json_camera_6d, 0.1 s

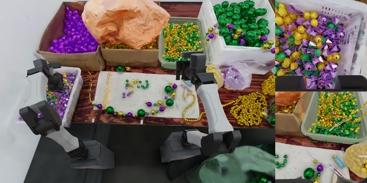R 259 -93 861, -4 -36 93, 100 -7 1, 73. L -461 3 939, 0 16 99, 99 -13 3, 14. Camera 958, -2 -46 -89
{"right": {"position": [0.259, -0.093, 0.861], "rotation": [-0.063, -0.931, -0.359, 0.997, -0.072, 0.011], "gripper": 0.073}, "left": {"position": [-0.461, 0.003, 0.939], "rotation": [-0.136, -0.978, 0.160, 0.991, -0.133, 0.026], "gripper": 0.014}}

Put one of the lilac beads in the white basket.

{"right": {"position": [0.259, -0.093, 0.861], "rotation": [-0.063, -0.931, -0.359, 0.997, -0.072, 0.011], "gripper": 0.073}, "left": {"position": [-0.466, 0.002, 0.955], "rotation": [-0.104, -0.988, 0.118, 0.994, -0.102, 0.024], "gripper": 0.000}}
